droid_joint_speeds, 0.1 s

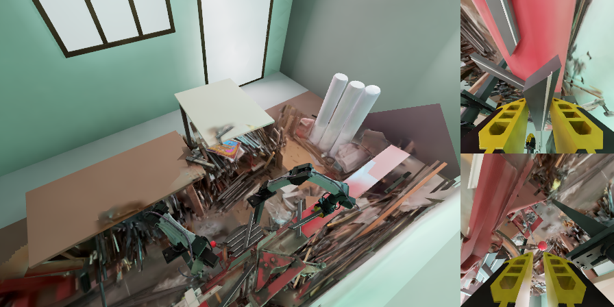R joints 25 69 44 -64 -5 76, 154 -224 86, -2 9 -100, -78 -63 -4, 15. L joints 35 123 106 -85 13 -47, 320 486 104, -5 -32 -95, 99 -11 -1, 28. Camera 496 -287 1349, -54 36 -76, 55 83 0

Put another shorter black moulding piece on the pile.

[-0.58, 0.20, 0.38, -0.05, 0.11, -2.17, 0.85, 0.00, 0.02, 0.00, -0.01, -0.02, 0.02, 1.00]
